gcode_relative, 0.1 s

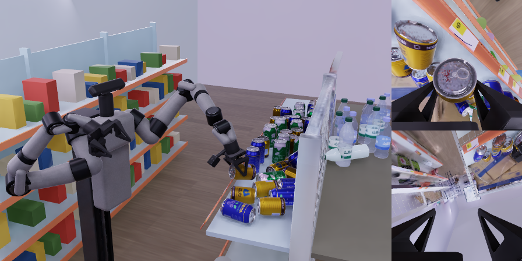R 319 -244 278, 93 4 -36, 8 95 30, 89. L 569 171 83, 33 14 -93, -77 61 -17, 65. Base. Camera 1212 -1172 795, -50 79 -34, 84 54 0

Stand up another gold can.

T2 G91 G1 X0.2 Y-0.3 Z10.7 A-5.3 B0.7 C2.2 S51.5
